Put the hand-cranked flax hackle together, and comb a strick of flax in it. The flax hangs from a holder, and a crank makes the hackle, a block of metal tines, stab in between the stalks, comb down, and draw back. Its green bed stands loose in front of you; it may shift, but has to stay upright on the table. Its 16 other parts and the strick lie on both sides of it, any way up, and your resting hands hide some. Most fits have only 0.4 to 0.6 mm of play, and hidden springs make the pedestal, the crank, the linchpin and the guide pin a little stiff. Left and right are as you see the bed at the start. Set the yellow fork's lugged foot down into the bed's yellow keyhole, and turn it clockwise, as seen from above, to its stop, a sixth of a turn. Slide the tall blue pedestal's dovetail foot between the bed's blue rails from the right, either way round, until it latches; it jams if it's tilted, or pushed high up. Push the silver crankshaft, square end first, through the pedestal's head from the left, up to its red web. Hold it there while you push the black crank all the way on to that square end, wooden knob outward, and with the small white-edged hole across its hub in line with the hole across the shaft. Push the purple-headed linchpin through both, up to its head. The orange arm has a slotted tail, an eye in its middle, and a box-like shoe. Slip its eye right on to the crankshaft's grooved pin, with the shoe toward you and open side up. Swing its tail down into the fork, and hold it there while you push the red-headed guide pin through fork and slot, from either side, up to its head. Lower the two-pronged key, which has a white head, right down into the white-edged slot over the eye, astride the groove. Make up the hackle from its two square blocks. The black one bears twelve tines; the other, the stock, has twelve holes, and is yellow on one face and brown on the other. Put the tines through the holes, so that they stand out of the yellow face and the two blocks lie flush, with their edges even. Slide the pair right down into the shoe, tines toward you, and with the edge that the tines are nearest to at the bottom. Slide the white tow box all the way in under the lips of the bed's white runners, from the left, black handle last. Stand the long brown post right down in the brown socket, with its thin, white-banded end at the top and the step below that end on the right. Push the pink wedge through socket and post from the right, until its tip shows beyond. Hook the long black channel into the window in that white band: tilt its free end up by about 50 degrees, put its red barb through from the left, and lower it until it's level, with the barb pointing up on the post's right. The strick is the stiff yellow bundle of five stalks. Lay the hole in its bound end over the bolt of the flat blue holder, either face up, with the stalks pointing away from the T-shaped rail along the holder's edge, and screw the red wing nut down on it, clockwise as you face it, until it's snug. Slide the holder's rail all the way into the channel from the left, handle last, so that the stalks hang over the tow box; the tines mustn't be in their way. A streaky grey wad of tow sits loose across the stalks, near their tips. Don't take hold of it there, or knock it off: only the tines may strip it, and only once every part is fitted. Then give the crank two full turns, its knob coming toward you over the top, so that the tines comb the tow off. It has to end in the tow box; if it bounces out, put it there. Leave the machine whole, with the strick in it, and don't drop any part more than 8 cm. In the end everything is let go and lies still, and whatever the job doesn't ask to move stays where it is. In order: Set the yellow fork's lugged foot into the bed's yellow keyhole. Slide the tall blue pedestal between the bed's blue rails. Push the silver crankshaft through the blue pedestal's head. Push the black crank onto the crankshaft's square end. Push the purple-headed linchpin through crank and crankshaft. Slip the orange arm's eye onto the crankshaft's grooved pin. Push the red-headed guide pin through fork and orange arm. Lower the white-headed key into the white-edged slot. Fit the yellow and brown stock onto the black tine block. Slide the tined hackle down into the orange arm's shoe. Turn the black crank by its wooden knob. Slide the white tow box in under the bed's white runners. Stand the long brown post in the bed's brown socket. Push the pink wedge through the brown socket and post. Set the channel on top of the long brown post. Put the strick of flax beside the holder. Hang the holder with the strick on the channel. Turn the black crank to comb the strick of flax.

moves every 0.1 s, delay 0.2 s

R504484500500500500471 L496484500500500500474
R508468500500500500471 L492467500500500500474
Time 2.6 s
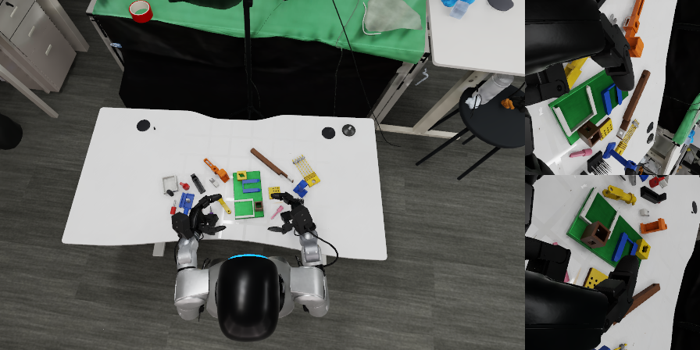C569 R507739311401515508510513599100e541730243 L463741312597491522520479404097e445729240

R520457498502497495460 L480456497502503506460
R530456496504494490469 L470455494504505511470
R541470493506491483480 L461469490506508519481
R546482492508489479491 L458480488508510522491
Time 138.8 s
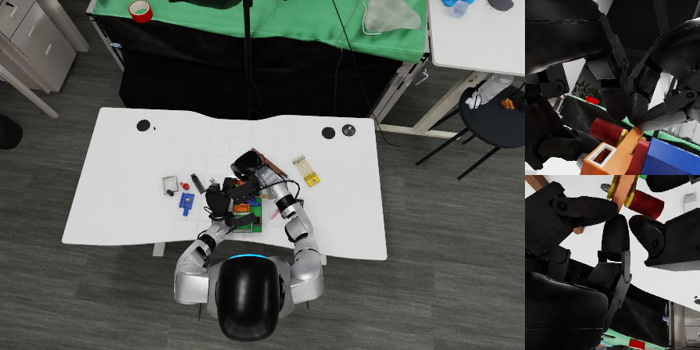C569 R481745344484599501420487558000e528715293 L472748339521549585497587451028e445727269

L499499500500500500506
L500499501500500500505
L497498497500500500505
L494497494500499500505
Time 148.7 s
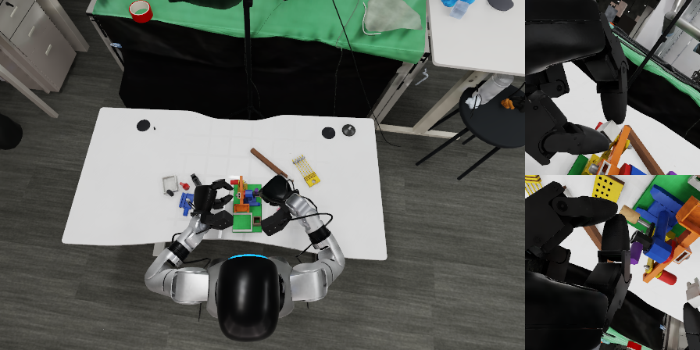C569 R507742321496600505415494553000e551723271 L472738326567562541505552414015e427720259

R501502500 L511509496499496484490
R501502500 L506509499500499492490
L505506497499501497490
L505502496
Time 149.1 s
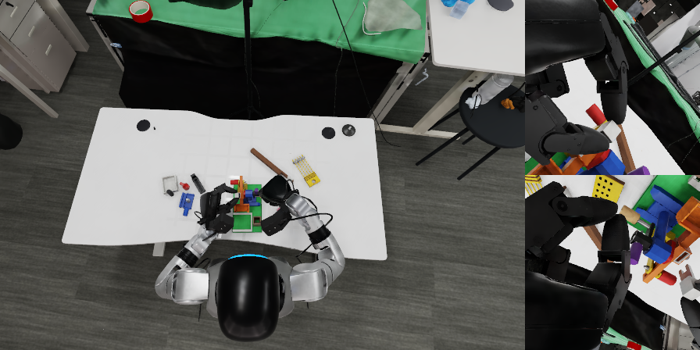C569 R507742321496600506415494553000e551723271 L475739325576547546523547415015e432724255

L506500496e504503496
L505500496
L504500496
L503500497
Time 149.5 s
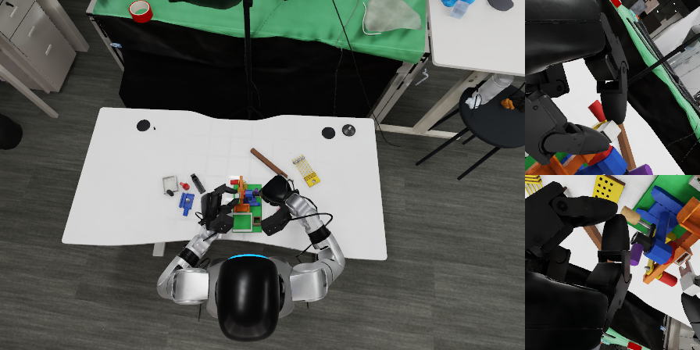C569 R507742321496600505416494553000e551723271 L476740324576546545523545414015e432725255

L503500497
L503500498
L502500499
hold
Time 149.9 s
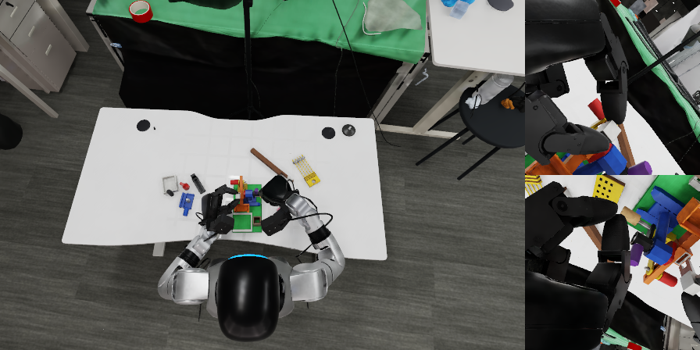C569 R507742321496600505416494553000e551723271 L476740324577546545522546414015e433725255

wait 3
L500503501500501501490
L499505503500502502490
L499506503
L499507504
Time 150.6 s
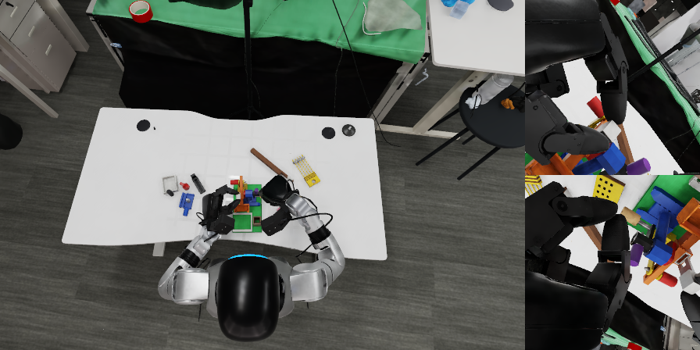C569 R507742321496600505416494553000e551723271 L476740324577547543520546414015e433726255

L500507504
L500506504
L500507503
L500509503
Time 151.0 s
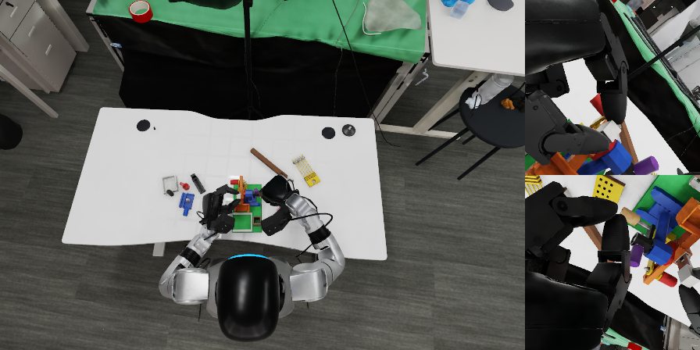C569 R507742321496600505416494553000e551723271 L476742325577547543520547414015e434726256

L501507503
L500506503
L500507503
L500506503
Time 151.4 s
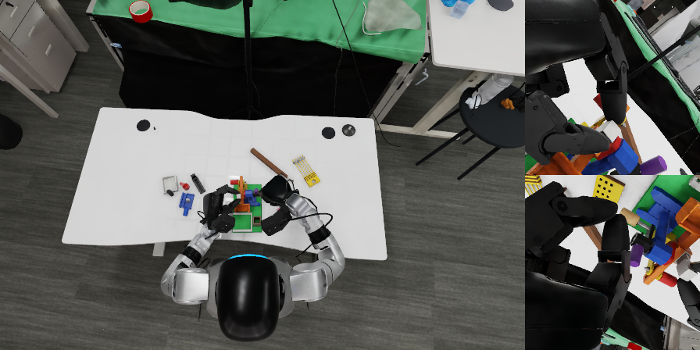C569 R507742321496600505416494553000e551723271 L476745326577548543520546414015e435726257

L500504502
L500502501
hold
hold
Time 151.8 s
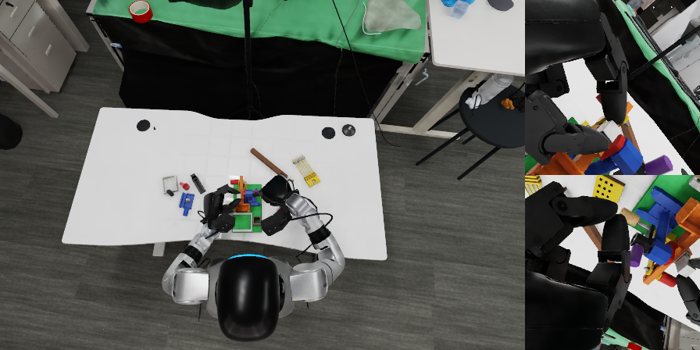C569 R507742321496600505416494553000e551723271 L476746326577547543519547414015e435726258

hold
hold
hold
hold
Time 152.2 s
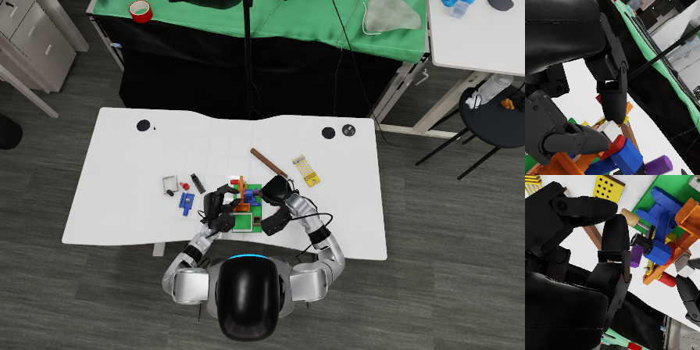C569 R507742321496600505416494553000e551723271 L476746327577547543520547414015e435726258

L500501500500500500523
L500501500500500500523
L500501500499500501517
L499498501501500500512
L499497501501500500509
L499498501501500500507
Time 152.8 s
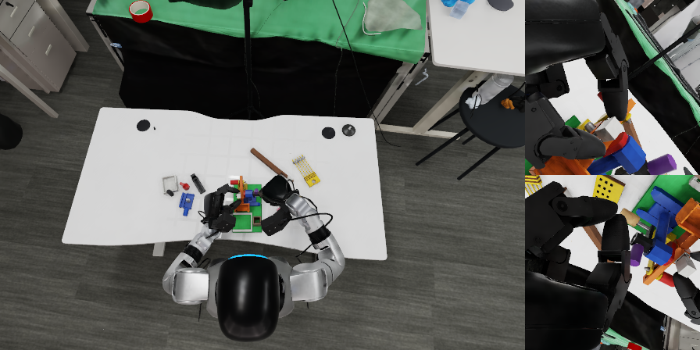C569 R507742321496600505416494553000e551723271 L477747326577548542519546413025e436727258

L499498501501500500506
L499498501501500500506
L500498501501500500506
L496497498500500500505
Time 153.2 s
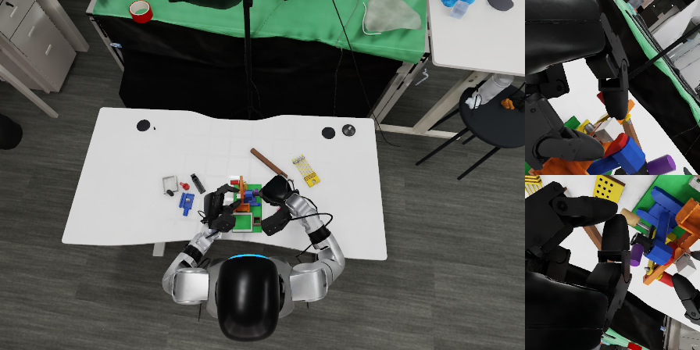C569 R507742321496600505416494553000e551723271 L476747326577548542519546413027e435726258

L494495496500500500505
L493495495500500499505
L494497497499499499505
L494497497499499499505
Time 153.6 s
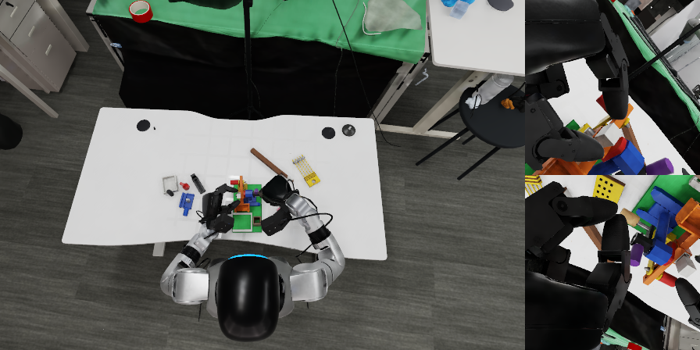C569 R507742321496600505416494553000e551723271 L475745326577548543518548414028e434726257

L494497497499500499505
L493497496499500499505
L494498497499499499505
L497498498499499499505
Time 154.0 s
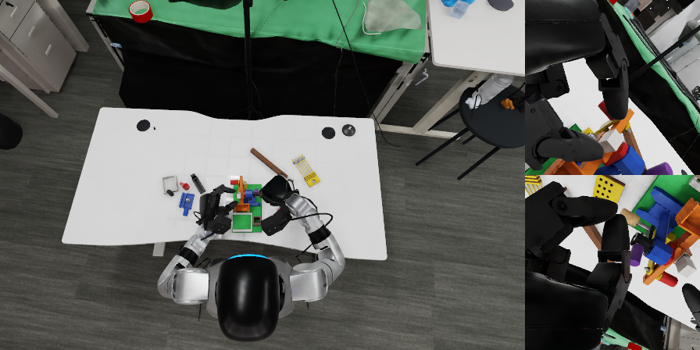C569 R507742321496600505416494553000e551723271 L473744325576548543518548414028e432725256

L498499499499499499505
L498501499499499499505
L498502499499499499505
L499502499499500499505
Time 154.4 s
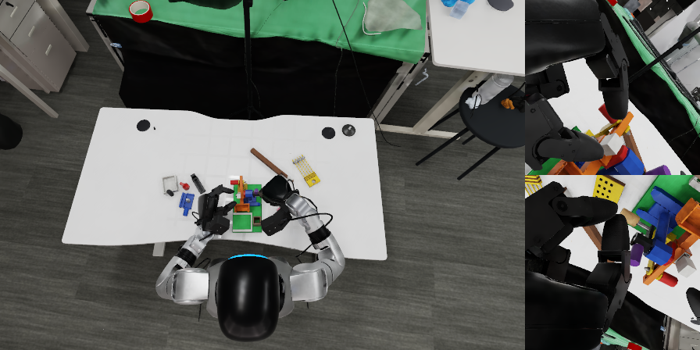C569 R507742321496600505416494553000e551723271 L472743324577548543518548414028e432725255

L499502499498500499505
L499502500499499500505
L499501500499500500505
hold
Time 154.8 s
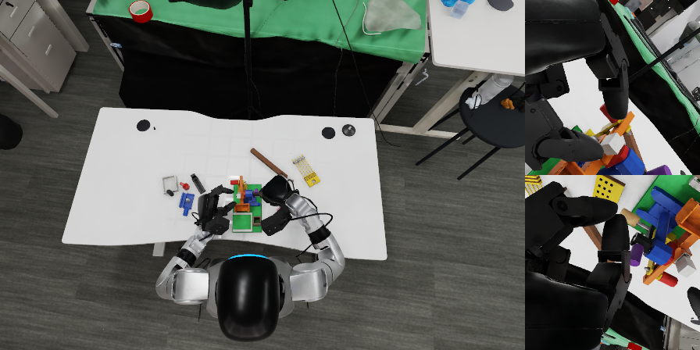C569 R507742321496600505416494553000e551723271 L472743324577548543519547414028e432725255

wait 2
R505500508497511503529
R509500517494521506529
R513503523492528507540
R515506525491530507540
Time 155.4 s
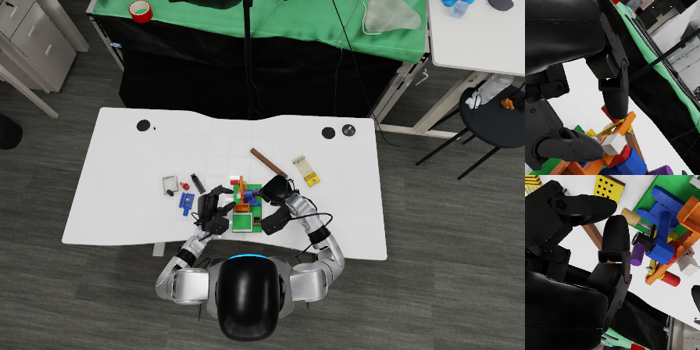C569 R508742323493600503421493561010e550724271 L472744324577548542519547414028e432725255

R514520526491530507537
R514533526492529507527
R513540523493526505519
R512539521494522504513
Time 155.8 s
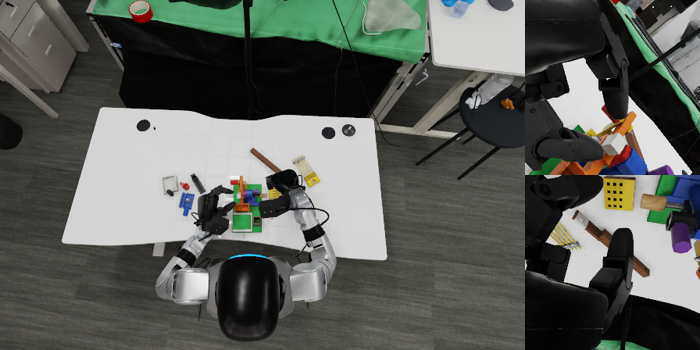C569 R512749331483598495449496586043e544726272 L472744324577548542519547414028e432724255

R509532517495517503509
R507526514496514503507
R503514508498508501506
R500505504500503500506
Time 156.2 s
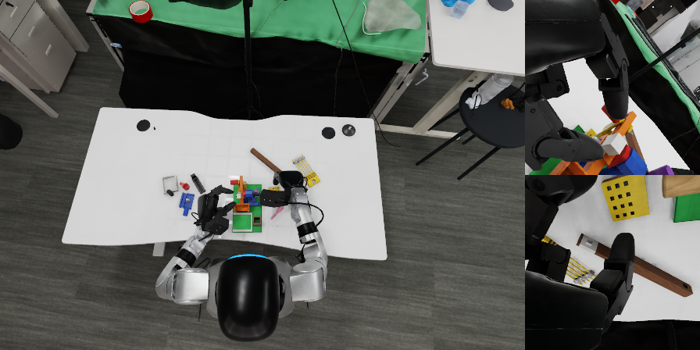C569 R516762337476597492471501596050e540728274 L472744324577548542519547414028e432724255

R498498503501500500506
R497497503501499500505
R497497502501499500505
R496497503501499500505
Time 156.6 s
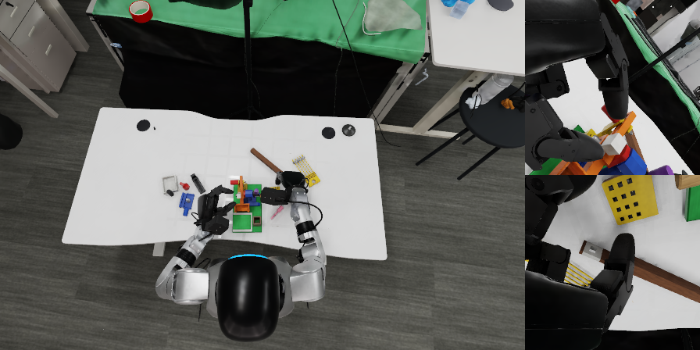C569 R517764337476597491474502597051e538727274 L472744324577548542519547414028e432724255

R496497502501499500505
R497498501501499500505
R499500500500500500505
R499500500501500500505
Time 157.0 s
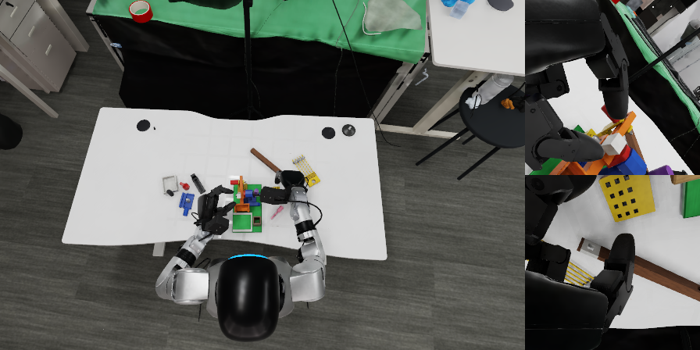C569 R516763338476597492474501596051e538727275 L472744324577548542519547414028e432724255

R500500500500500500505
R500500500500500500505
R500500499500500500505
hold
R498508499
R497517498
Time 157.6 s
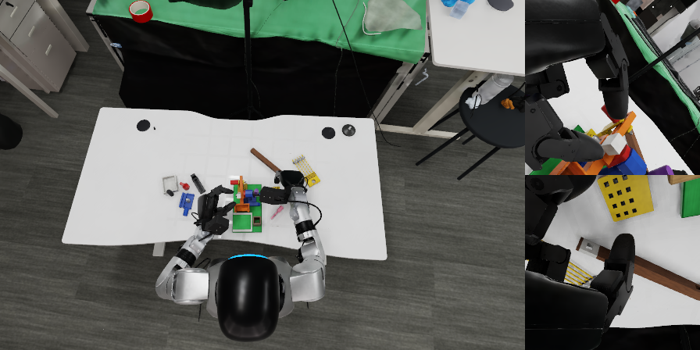C569 R515763338475597493473500596052e538727275 L472744324577548542519547414028e432724255

R496520498
R496517498
R498509500500499500460
R499503501500499500460
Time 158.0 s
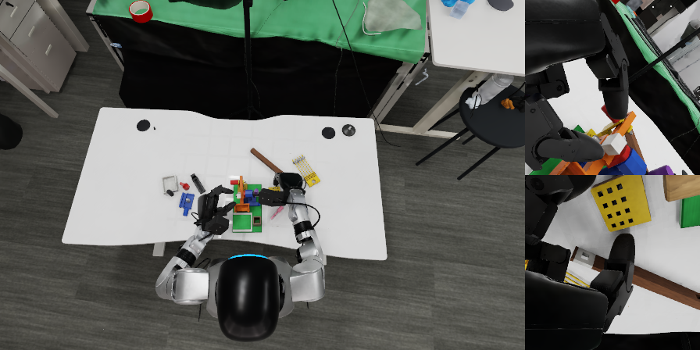C569 R514768337475597492474501597052e537728275 L472744324577548542519547414028e432724255

R499500501500499500460
R500500501500500499460
R500500501500500499460
R500500500500500500460
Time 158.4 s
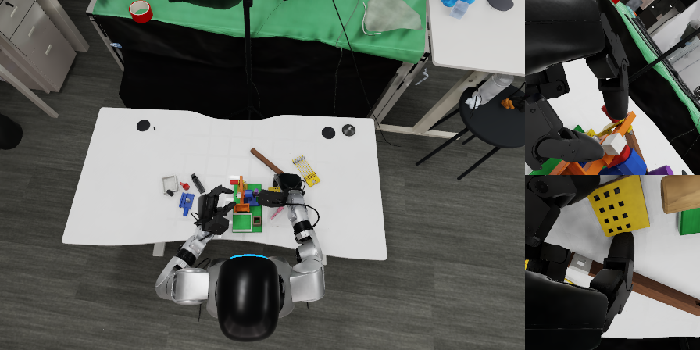C569 R514769338475597492473501596044e536728275 L472743324577548542519547414028e432724255

R500490500
R500481499
R501475499
R502476499
